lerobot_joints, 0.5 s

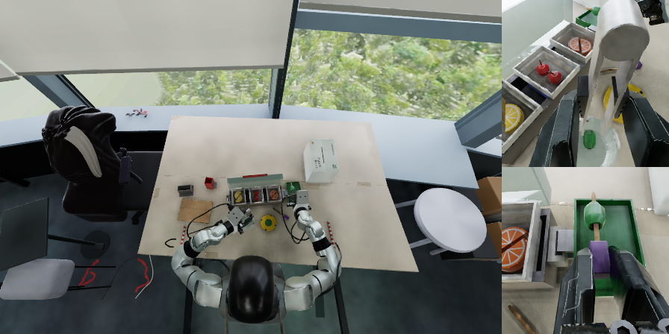R joints -35 -51 19 -6 76 42 -29, 380 -181 69, 81 14 -57, 12 -99 -7, 13. L joints -35 50 -10 -40 -83 61 19, 275 23 138, 57 -70 -43, -75 -66 7, 28. Camera 62 0 1050, 43 2 -90, 3 -100 -1
{"right_j1.pos": -35.3, "right_j2.pos": -50.9, "right_j3.pos": 18.9, "right_j4.pos": -5.9, "right_j5.pos": 76.0, "right_j6.pos": 42.4, "right_j7.pos": -28.5, "right_grip.pos": 16, "left_j1.pos": -34.5, "left_j2.pos": 49.9, "left_j3.pos": -10.3, "left_j4.pos": -40.3, "left_j5.pos": -83.1, "left_j6.pos": 61.4, "left_j7.pos": 18.7, "left_grip.pos": 35}

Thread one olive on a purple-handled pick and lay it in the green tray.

{"right_j1.pos": -33.7, "right_j2.pos": -49.3, "right_j3.pos": 20.7, "right_j4.pos": -3.7, "right_j5.pos": 72.5, "right_j6.pos": 39.0, "right_j7.pos": -25.8, "right_grip.pos": 0, "left_j1.pos": -34.5, "left_j2.pos": 49.9, "left_j3.pos": -10.3, "left_j4.pos": -40.3, "left_j5.pos": -83.1, "left_j6.pos": 61.4, "left_j7.pos": 18.7, "left_grip.pos": 32}
